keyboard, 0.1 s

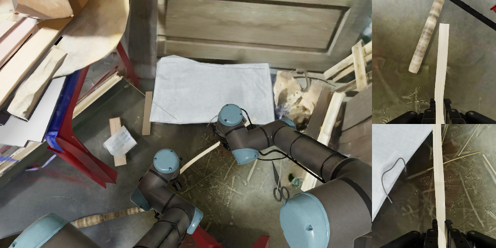R 147 1169 412, 1 100 4, 54 3 -84, 13. L -58 1174 256, 1 100 4, -56 -3 83, 15. Camera 1311, 0 92 39, 100 0 0

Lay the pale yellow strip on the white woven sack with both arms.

R> d3 w4 e1 x13 L> d1 f1 w6 e1 x15
